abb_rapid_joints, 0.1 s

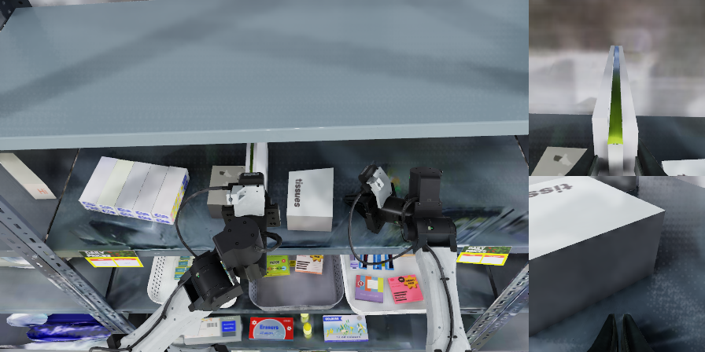R joints 1 74 88 -50 -52 -28, 314 -92 399, 49 79 -36, 85 -53 -3, 6. L joints -58 64 98 -31 -61 1, 248 110 562, 100 5 2, 5 -100 2, 20. Camera -254 1 1240, 60 10 -79, 6 -99 -8
T_ROB_R: MoveAbsJ [1.1,74.3,88.5,-49.9,-51.7,-28.0], vmax, fine, tool0;
T_ROB_R: g_MoveTo 5.8;
T_ROB_L: MoveAbsJ [-57.8,64.3,97.8,-30.7,-60.6,1.0], vmax, fine, tool0;
T_ROB_L: g_MoveTo 19.6;

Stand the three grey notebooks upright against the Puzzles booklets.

T_ROB_R: MoveAbsJ [3.0,74.0,89.0,-48.7,-50.5,-26.4], vmax, fine, tool0;
T_ROB_R: g_MoveTo 5.3;
T_ROB_L: MoveAbsJ [-57.8,64.0,96.9,-30.8,-59.8,1.8], vmax, fine, tool0;
T_ROB_L: g_MoveTo 32.5;
